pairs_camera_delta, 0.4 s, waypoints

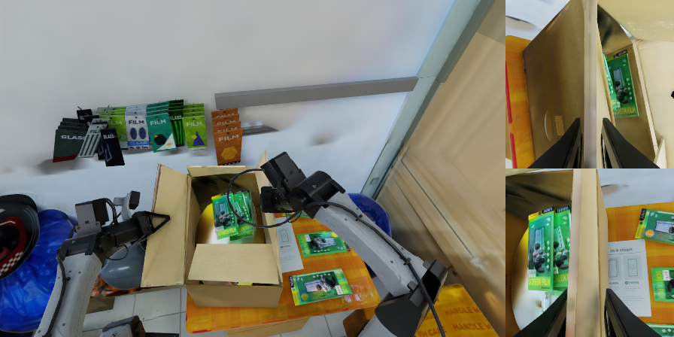R 53 94 718, -24 18 95, 97 4 24, 29. L -260 150 731, 66 -14 74, 62 -45 -64, 19. Camera 873, 1 -68 -74

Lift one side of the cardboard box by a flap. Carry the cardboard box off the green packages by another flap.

R: position x=+0 y=+3 z=+3 rotation rx=-0.5 ry=+0.1 rz=+0.5 grip=+25 | L: position x=-4 y=-2 z=+3 rotation rx=+0.8 ry=-1.5 rz=+0.2 grip=+35
